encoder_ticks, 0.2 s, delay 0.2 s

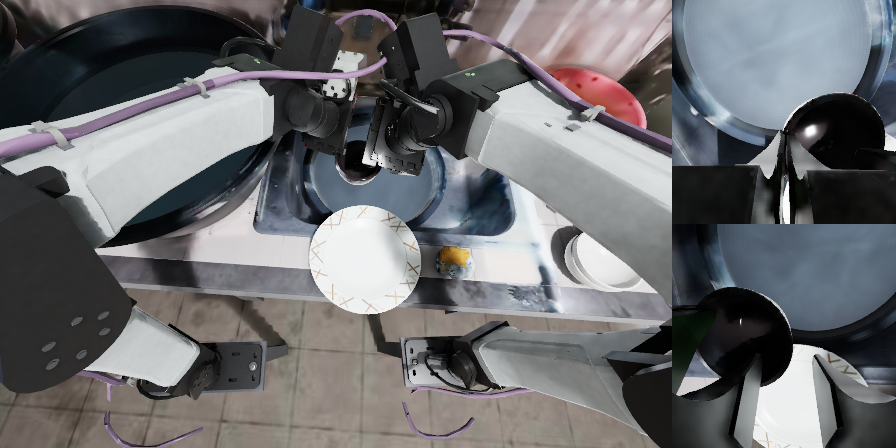R joints 23 87 70 -42 8 34, 333 -93 342, 53 7 -85, -17 -97 -18, 41. L joints -30 102 80 -28 10 -7, 377 -22 330, 46 -46 -76, -49 -85 21, 2. Camera 42 4 752, 39 -2 -92, -2 -100 2
2312,3042,2846,1572,2144,2431,41,1711,3213,2960,1728,2157,1967,2

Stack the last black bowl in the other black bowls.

2308,3068,2840,1602,2143,2428,42,1710,3213,2961,1727,2157,1967,0
